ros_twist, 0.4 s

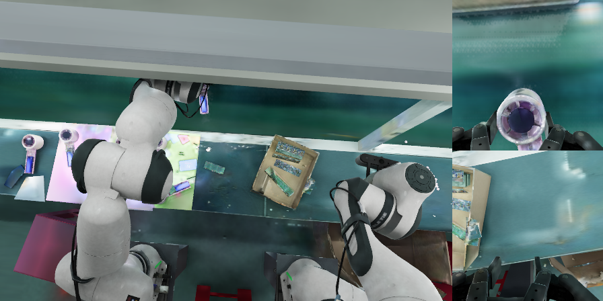R 304 -411 203, 0 0 -100, -18 -98 0, 48. L 732 154 81, 23 -3 -97, -10 -100 0, 60. Camera 170 4 1181, 25 2 -97, 8 -100 0

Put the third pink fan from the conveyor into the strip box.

right_twist: {linear: {x: 0.000, y: 0.000, z: 0.000}, angular: {x: 0.00, y: 0.00, z: 0.00}}
right_gripper: {position: 0.048}
left_twist: {linear: {x: 0.002, y: 0.000, z: -0.003}, angular: {x: 0.00, y: 0.00, z: 0.00}}
left_gripper: {position: 0.021}
